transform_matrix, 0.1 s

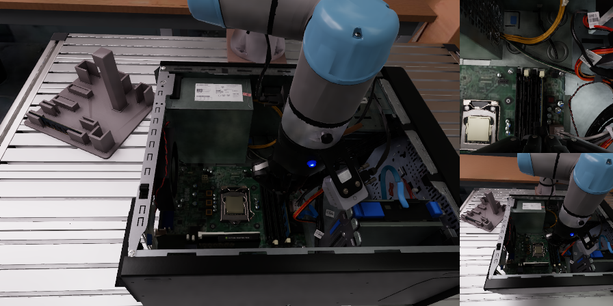R 486 -6 50, -1 0 -100, 0 100 0, 2. Camera 742 -130 493, -61 6 -79, 4 100 5
matrix: -1.000 0.003 -0.013 0.486 0.003 1.000 -0.001 -0.006 0.013 -0.001 -1.000 0.050; gripper: 0.002

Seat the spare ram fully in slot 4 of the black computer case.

matrix: -1.000 0.003 -0.001 0.486 0.003 1.000 -0.002 -0.006 0.001 -0.002 -1.000 0.060; gripper: 0.000
